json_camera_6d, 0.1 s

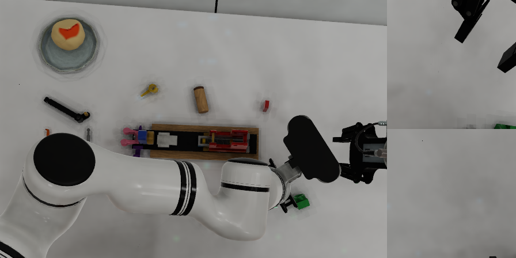R 236 38 803, -29 3 96, -6 100 -5, 34. L 154 98 890, 23 8 97, 46 87 -18, 10. Camera 910, 0 -21 -98
{"right": {"position": [0.236, 0.038, 0.803], "rotation": [0.956, 0.073, 0.284, -0.061, 0.997, -0.052], "gripper": 0.034}, "left": {"position": [0.154, 0.098, 0.890], "rotation": [0.857, -0.488, -0.167, 0.459, 0.869, -0.184], "gripper": 0.010}}

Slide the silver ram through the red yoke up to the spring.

{"right": {"position": [0.236, 0.038, 0.803], "rotation": [0.957, 0.074, 0.282, -0.061, 0.997, -0.052], "gripper": 0.034}, "left": {"position": [0.153, 0.097, 0.890], "rotation": [0.858, -0.487, -0.166, 0.459, 0.870, -0.182], "gripper": 0.000}}
